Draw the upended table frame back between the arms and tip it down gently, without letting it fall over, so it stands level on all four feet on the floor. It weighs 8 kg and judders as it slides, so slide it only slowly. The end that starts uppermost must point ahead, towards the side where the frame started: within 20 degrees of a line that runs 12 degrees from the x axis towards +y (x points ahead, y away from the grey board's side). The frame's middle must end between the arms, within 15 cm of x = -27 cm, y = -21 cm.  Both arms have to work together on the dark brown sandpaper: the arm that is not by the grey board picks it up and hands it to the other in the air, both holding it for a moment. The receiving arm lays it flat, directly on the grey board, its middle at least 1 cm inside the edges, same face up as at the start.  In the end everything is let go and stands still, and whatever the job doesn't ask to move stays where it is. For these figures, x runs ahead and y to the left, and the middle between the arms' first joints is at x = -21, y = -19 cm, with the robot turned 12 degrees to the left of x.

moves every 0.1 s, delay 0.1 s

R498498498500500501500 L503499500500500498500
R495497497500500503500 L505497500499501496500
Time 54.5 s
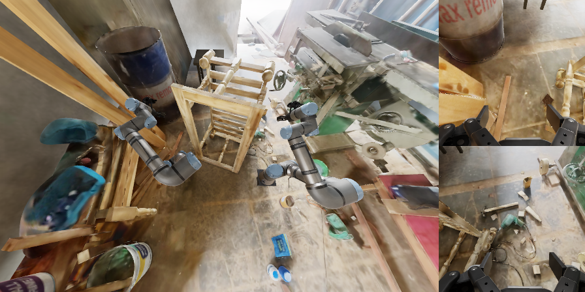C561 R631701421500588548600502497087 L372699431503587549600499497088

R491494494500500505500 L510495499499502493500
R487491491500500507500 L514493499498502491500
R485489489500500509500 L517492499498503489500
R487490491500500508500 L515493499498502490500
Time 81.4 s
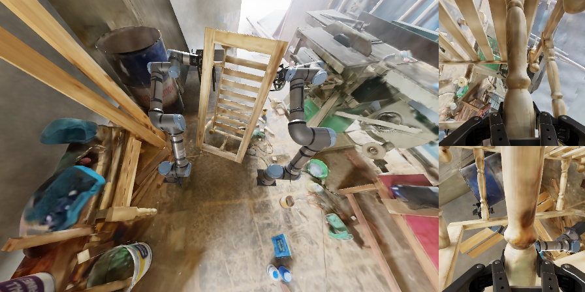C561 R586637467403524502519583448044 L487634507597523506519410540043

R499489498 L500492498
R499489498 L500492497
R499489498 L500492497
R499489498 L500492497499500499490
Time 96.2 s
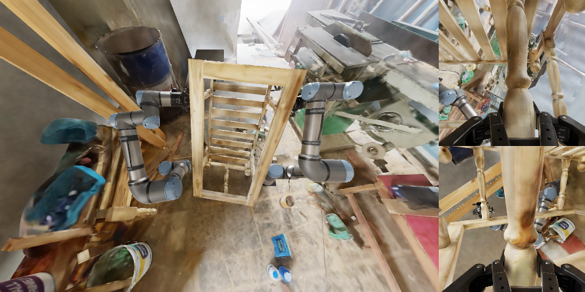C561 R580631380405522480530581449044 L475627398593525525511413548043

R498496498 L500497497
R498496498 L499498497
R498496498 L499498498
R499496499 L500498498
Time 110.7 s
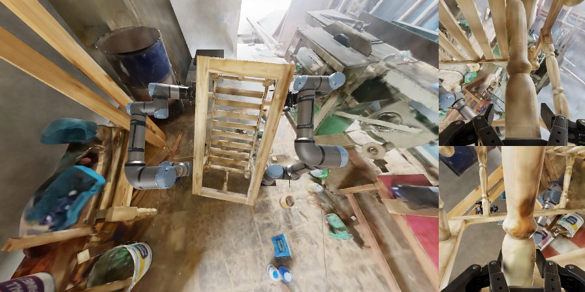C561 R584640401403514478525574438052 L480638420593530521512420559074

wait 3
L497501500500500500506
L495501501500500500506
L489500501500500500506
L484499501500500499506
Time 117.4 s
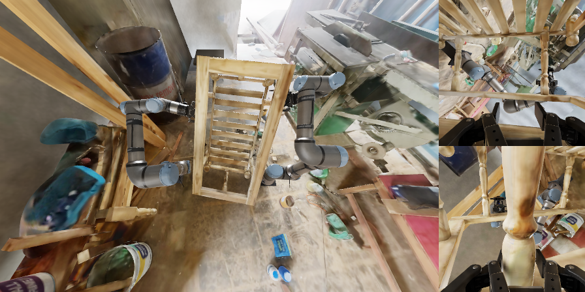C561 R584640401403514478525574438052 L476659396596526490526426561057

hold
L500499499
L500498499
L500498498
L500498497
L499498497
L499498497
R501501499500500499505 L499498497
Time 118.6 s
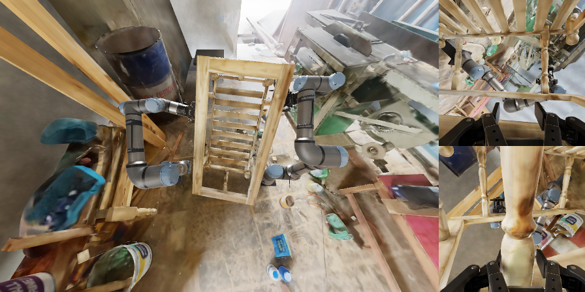C561 R584640401404515478526574438056 L476658395596526490526425561057

R500499500500500500507
R500499500500500500510
R500500500500500500509
R500500500500500500511
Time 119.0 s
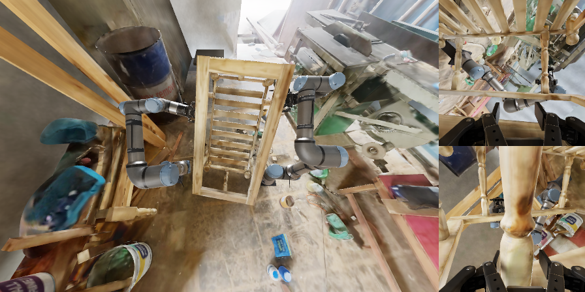C561 R584640401404515478526574438063 L476658395596526490526426561057

R500500500500500500510
R500500500500500500507
R500500500500500500505
hold
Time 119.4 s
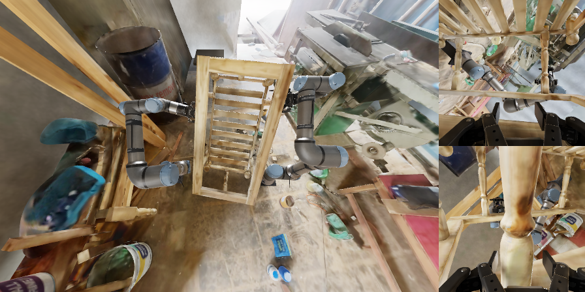C561 R584640401404515478526574438072 L476658395596526490526426561057

hold
hold
R504499501500500500506
R508498502500500500506
R514498503500500500506
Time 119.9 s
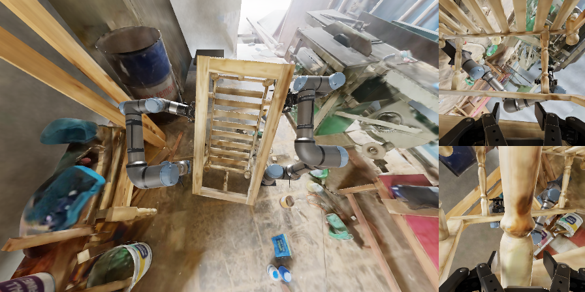C561 R584640401404515478526574438073 L476658395596526490526426561057

R518497504500500500506
R522497505
R523497505
R519498504
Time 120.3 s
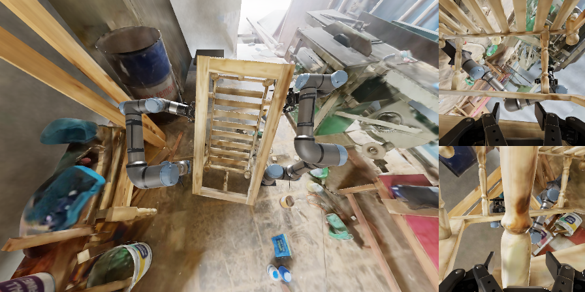C561 R587640402404515478526574438080 L476658395596526490526426561057

R519499503
R520500501501501500500
R521501500501502499500
R523502500
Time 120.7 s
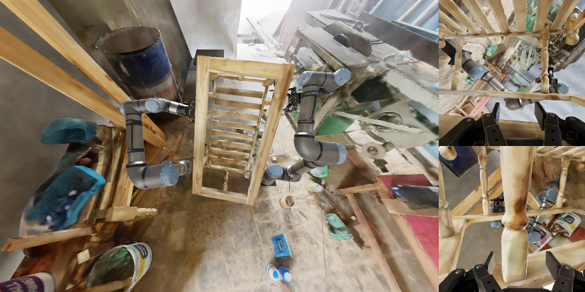C561 R593639402404515478526574438080 L476658395596526490526426561057

R524502500
R521502500
R515506496500502498500
R510509492500503498500
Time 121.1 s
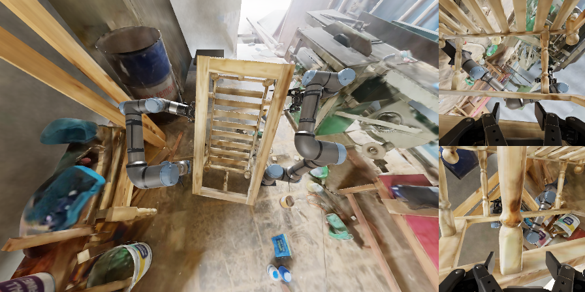C561 R598640402403516479526574438080 L476658395596526490526426561057

R505513488500504497500
R503515485500505497500
R501517483500505497500
R501515485501505497500
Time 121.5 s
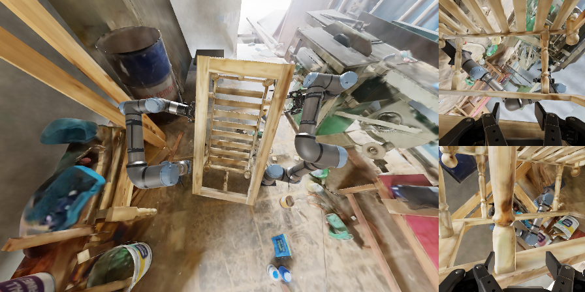C561 R600643400403518482525573437080 L476658395596526490526426561057

R499515484501505497500
R497515484501505497500
R495516484500504497500
R494516484500504497500
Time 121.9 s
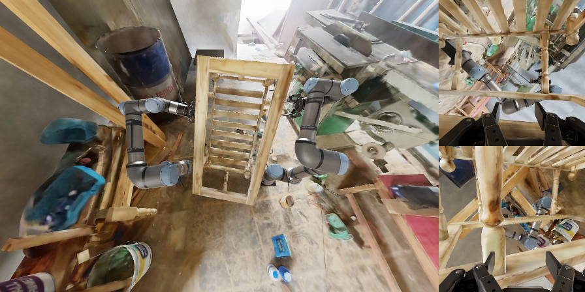C561 R599646396403521486525573436080 L476658395596526490526426561057

R494517484500504497500
R494515485500504497500
R493515485501504497495
R492515485501504497495
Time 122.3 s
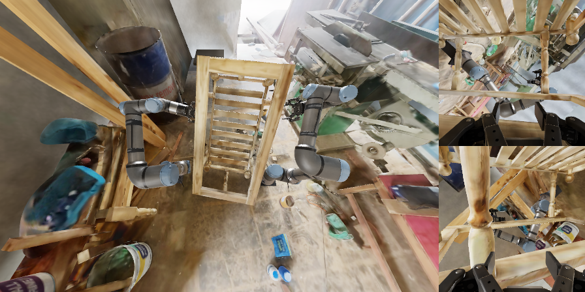C561 R598650392403523489525572435080 L476658395596526490526426561057

R491515484501504497495
R490516484501504497490
R490516484500504497500
R491515486500504498500
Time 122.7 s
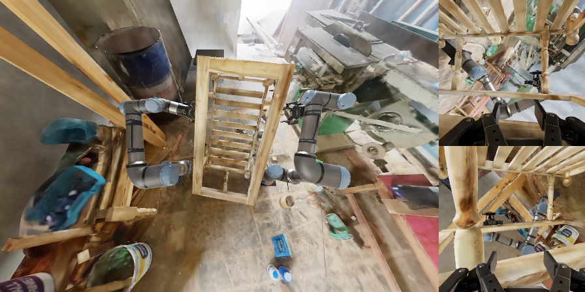C561 R596654389404526492524572435075 L476658395596526490526426561057

R490514486500504498493
R489514486500503498500
R488514486500503498500
R487515486501503498500
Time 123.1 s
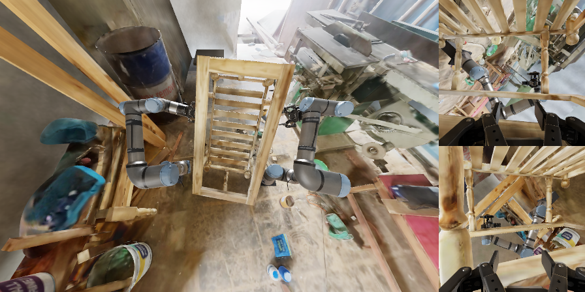C561 R594658385404528495524571434069 L476658395596526490526426561057

R488514487501503498500
R488514487501503498493
R487513487500503498493
R487513487500503498493
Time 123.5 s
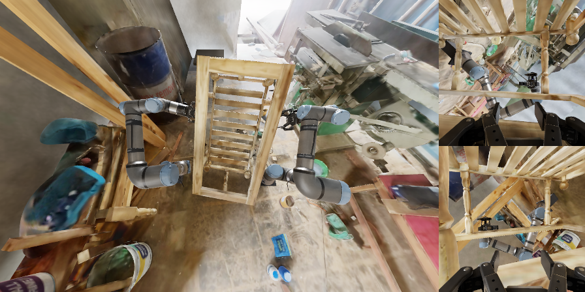C561 R591661382404529498523571434067 L476658395596526490526426561057

R488512489500503498490
R487512488500503498493
R486512488500503498495
R486512488500503498495
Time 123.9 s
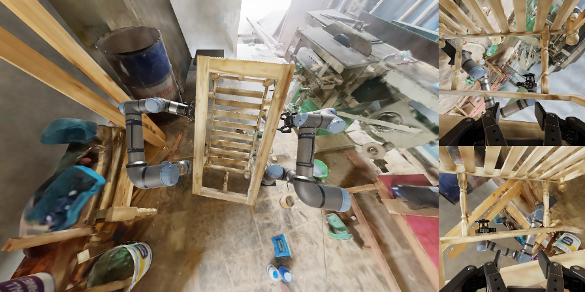C561 R587664379405531500523571433059 L476658395596526490526426561057

R486512488501503498500
R486511488
R487510489
R487508489500502499500
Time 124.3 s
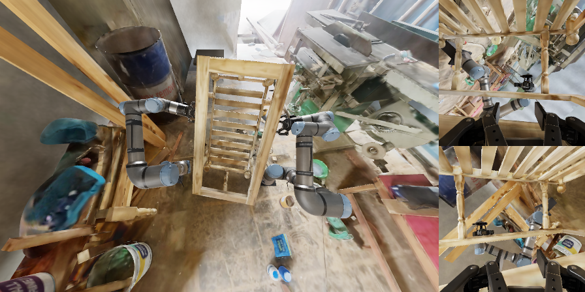C561 R584668376406533502523570433056 L476658395596526490526426561057

R487507489
R488506490500502499500
R490505491
R491504492
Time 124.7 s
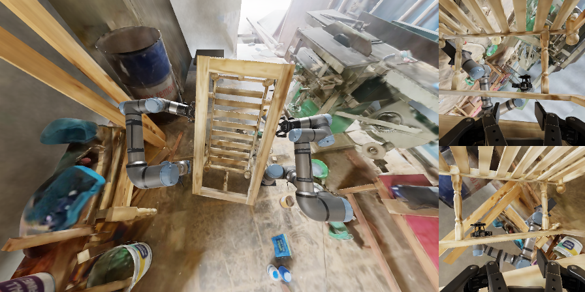C561 R581669374406534504523570433056 L476658395596526490526426561057

R492503493
R492503493
R492502494500501499500
R493502494
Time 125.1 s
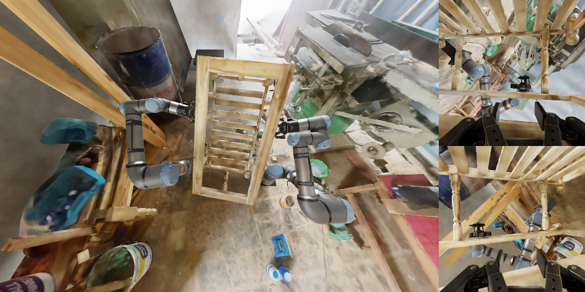C561 R579670372406534504522570432056 L476658395596526490526426561057

R494501495
R495501496
R495500496
R495499496
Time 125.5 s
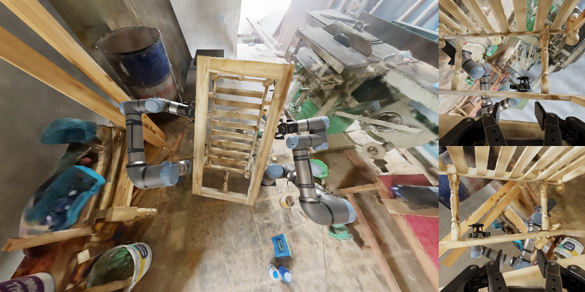C561 R577671371406535505522570432056 L476658395596526490526426561057

R496499496
R496499497
R497499497
R497499497
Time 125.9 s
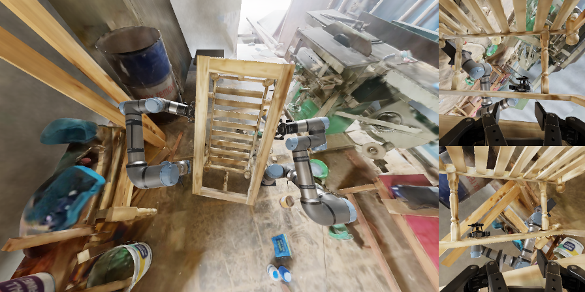C561 R576671370406535505522570432056 L476658395596526490526426561057

R497499497
R498498497
R499498497
R499498497
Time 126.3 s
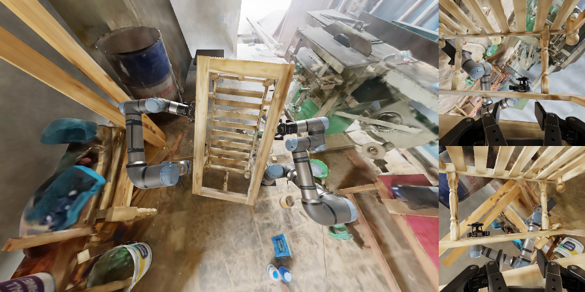C561 R576670370406535505522570432056 L476658395596526490526426561057

R499498496
R499499497
R500499497
R500499497
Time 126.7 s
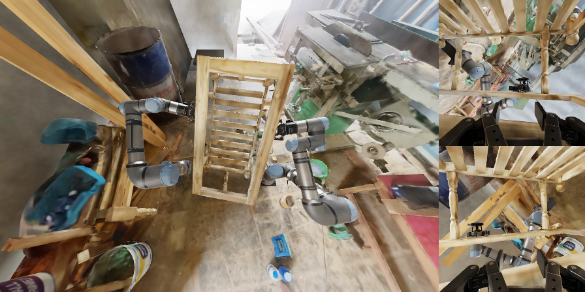C561 R575670369406535505522570432056 L476658395596526490526426561057

R500498497
R500498496
R500499497
R500499498
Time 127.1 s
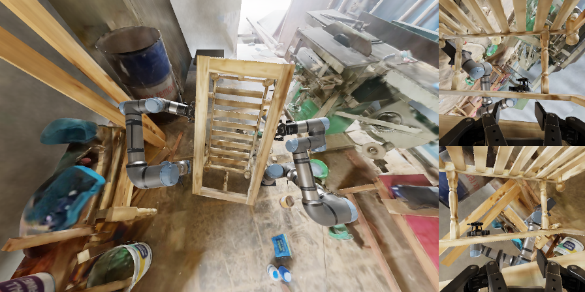C561 R575670368406535505522570432056 L476658395596526490526426561057

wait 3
R500499500 L500499500
R500499501 L500499501
R500499504 L501499504
R501499506500501500500 L501500506
R501499510499501500500 L502500510499500500500
R502499513 L503500513
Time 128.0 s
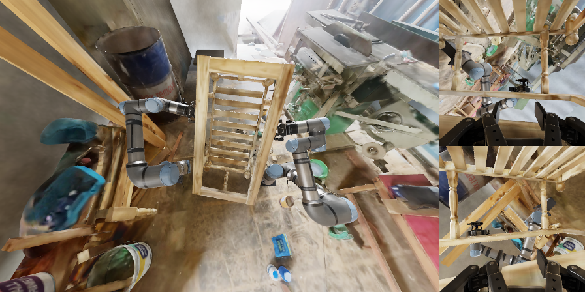C561 R575670368406535505522570432056 L476658396596526490526425561057

R502500516498501501500 L503500517498500500500
R503500519497501501500 L504501520497500500500
R502500516497501501500 L504500517
R503499517497501501500 L504501518497499500500
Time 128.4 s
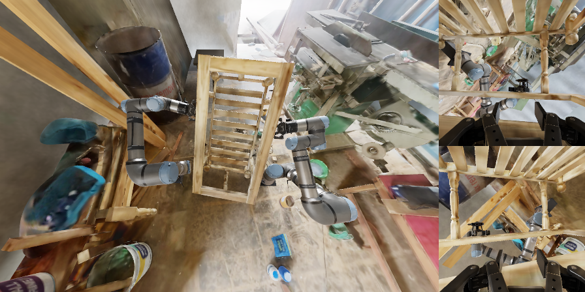C561 R576670372406535506522569431056 L476658399596526490526426562057

R503499517497501501500 L504501519
R503499517497501501500 L504501519497499500500
R503499519497501501500 L504501520497499500500
R503499521497501502500 L504501521497499500500
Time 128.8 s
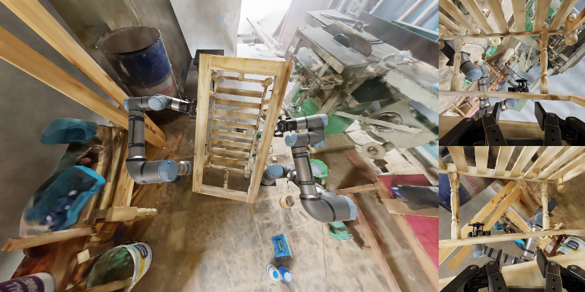C561 R577670376406534506520567429056 L477659404596526490526428564057

R503499521497501502500 L504501522497499500500
R503499522497501502500 L504502523497499500500
R503500523497501501500 L505502523497499500500
R503500523497501501500 L505502523497499500500
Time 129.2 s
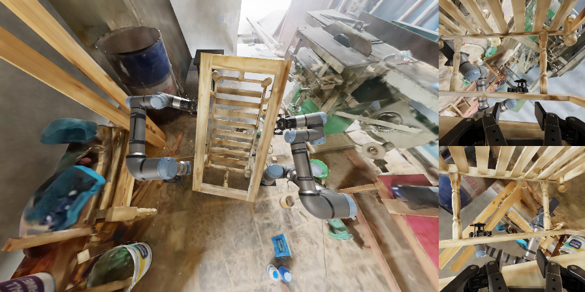C561 R577670381406534506519566427056 L478659409596526490526430566057

R503500523497501501500 L504502523497499500500
R503500523497501501500 L504502523497499500500
R503500523497501502500 L504502522497499500500
R503501523497500502500 L504502522497498500500
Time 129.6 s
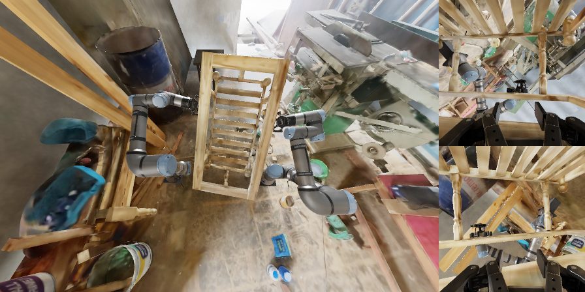C561 R578671387406533506518563425055 L479661415596526490525432569057

R503501524497500502500 L504502522497498499500
R503502524497500501500 L504502522497498499500
R503502524497501501500 L504503522497498499500
R504503524497501501500 L504503522497498500500
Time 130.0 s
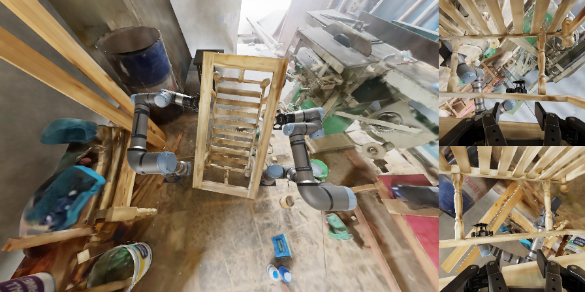C561 R579671392405532505517562423055 L480662421596525491524434571057

R504503524497501501500 L504503522497499500500
R503504524497501501500 L503503522497499500500
R503504524497501501500 L503504522497499500500
R503504524496501501500 L503503521497499500500
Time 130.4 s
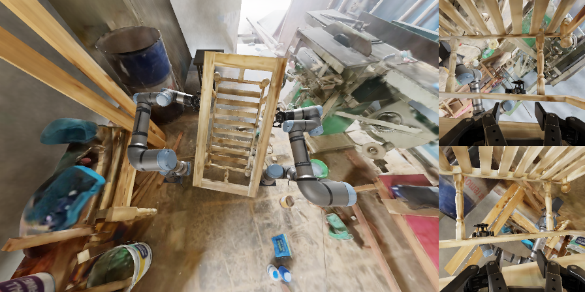C561 R580672397405532505516560422055 L481663425596525491523436573057

R503504524497501501500 L503504522497498500500
R503504524496501501500 L504504522497498500500
R503505524497501501500 L504504521497498500500
R503505524496501501500 L504504522497499500500
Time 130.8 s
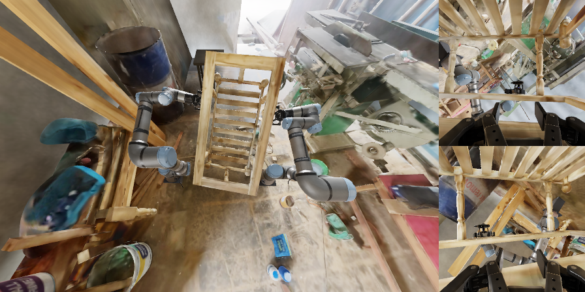C561 R580673403405531505515558420055 L481664431596525492523438575058

R503505524497501501500 L504504522497499499500
R503504523497500501500 L504504521497499499500
R503504523497500501500 L504504521497499499500
R503504524497501501500 L504504521497499500500
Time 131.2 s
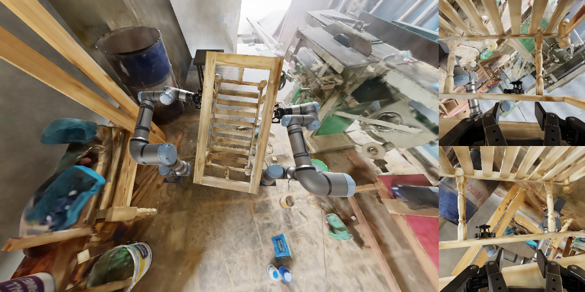C561 R581675408405531504514556418056 L482666436596525492522441577057

R502504523497501501500 L504504521497498500500
R502504523497501501500 L503504521497498500500
R502504523497501501500 L503504521497498500500
R502504523497501501500 L503504521
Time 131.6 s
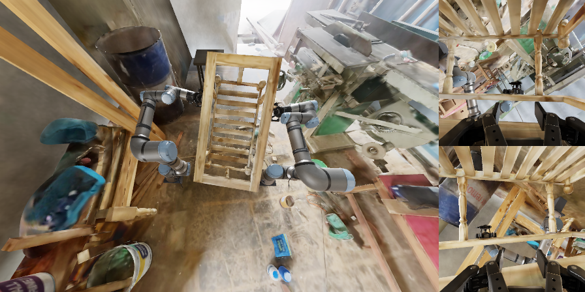C561 R582676414405530504514553417056 L482668442597525493521443580057

R502505523497501501500 L504504521498499499500
R502505523497501501500 L504504521498499499500
R502505523497501501500 L504504520498499499500
R502503518 L503502515
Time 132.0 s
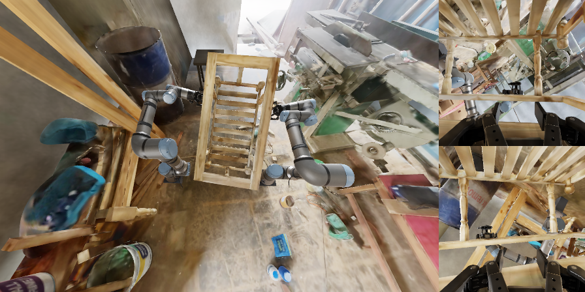C561 R582678420405530504513551415056 L483670448597525493520445581057

R502503517 L503502514498499499500
R502502516498500501500 L503502513
R502502515 L503502513498499500500
R502502515498500501500 L503501513
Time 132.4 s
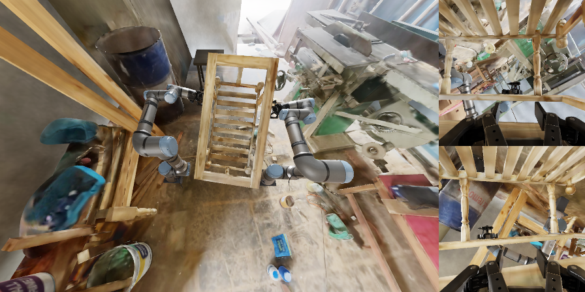C561 R583679424405530504512549414056 L483671451597525494519447583057

R501501512 L502500510
R501501511 L502500509499499500500
R501501510 L502500509
R501501510499501501500 L502499509
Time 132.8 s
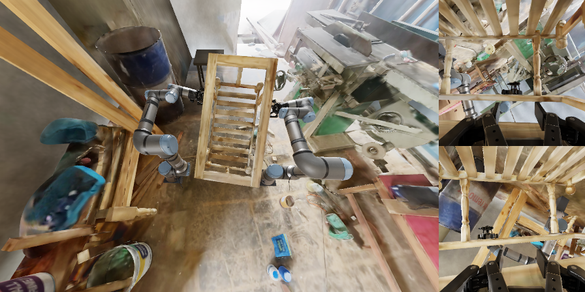C561 R583680427405530503512547413056 L483673454597525494519449584057

R501501510 L502499508
R501500510 L502499508500499499500
R501500508 L502498506
R500500507 L502498506
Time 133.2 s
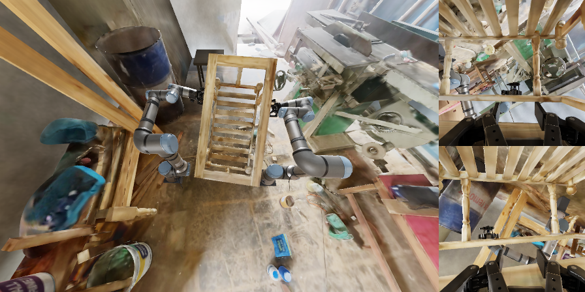C561 R583681429404529503511547412056 L483674456597525494518450584057

R500499507499500500500 L502498505500500499500
R500499506 L502498505
R500499506 L502497505
R500499505 L502497504500500499500
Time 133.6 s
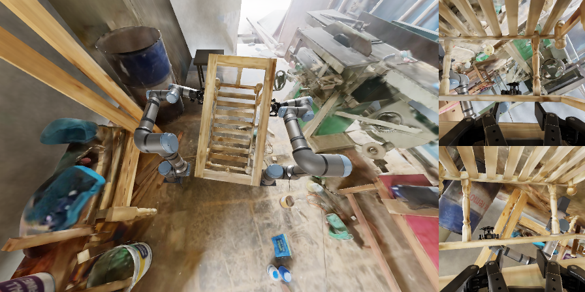C561 R584682431404529503511546412056 L484674458597525494518450585057

R500499505 L502497504
R500499505 L502497503
R500498504 L502496503
R500498504500500501500 L502496502
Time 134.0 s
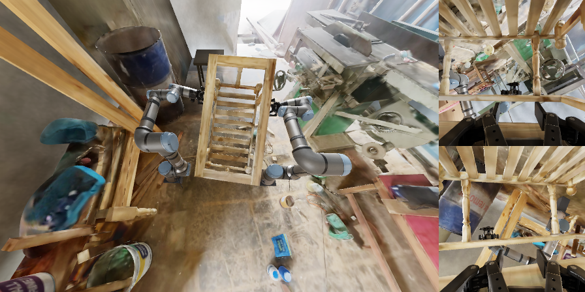C561 R584682432405530503511545411055 L484675459597525494518451585057

R500498504 L502496502500500499500
R500498504 L502496503
R500498504 L502496503
R500498504 L502496503
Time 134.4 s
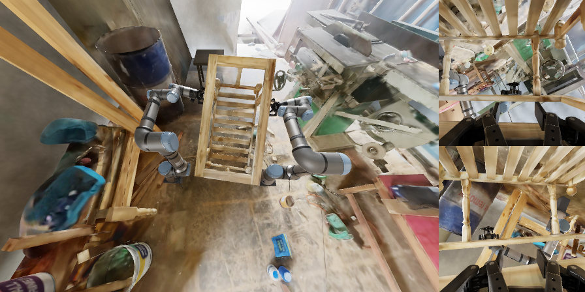C561 R584682433404530503511545411055 L484675460597525494518451585057

R501498504 L502496502
R501498504500501501500 L502496502500499499500
R501498504 L502496502
R500498503 L502496502
